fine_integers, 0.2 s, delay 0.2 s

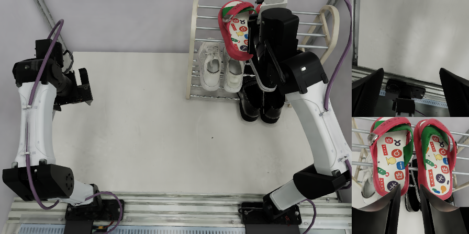R 392 -200 471, 96 -8 -27, -3 -98 18, 27. L 278 357 281, 41 12 -90, 27 -96 0, 86. Camera -170 26 975, 50 1 -86, 2 -100 0
39217,-20035,47081,23778,1250,17801,2688,27832,35699,28125,-29781,-4036,-6646,8600

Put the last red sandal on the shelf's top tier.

38360,-20225,47179,23751,864,17903,2750,27835,35679,28098,-29784,-4032,-6635,8660
